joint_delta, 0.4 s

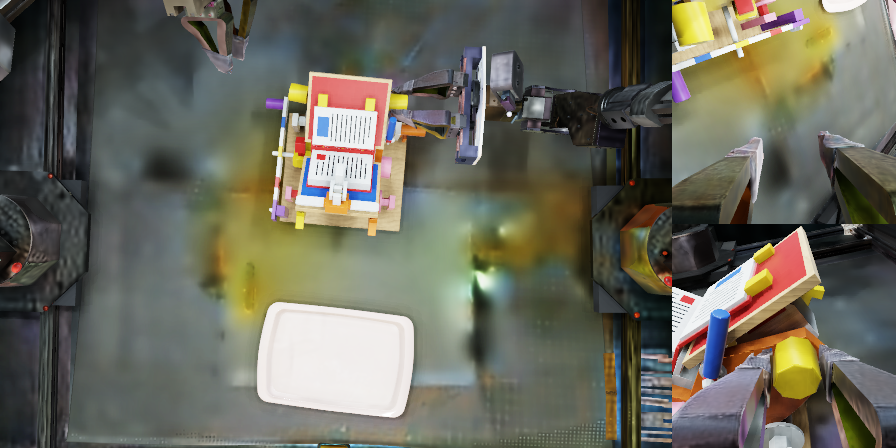R joints -47 21 53 -42 -79 17, 188 -78 113, 7 100 -1, 99 -7 -14, 23. L joints 50 29 -20 -38 110 60, 220 129 188, -73 -14 -67, -67 31 67, 29. Camera -6 -4 846, 4 1 -100, 1 -100 -1

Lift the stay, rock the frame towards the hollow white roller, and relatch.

R500500500500500500477 L518643476482421422501
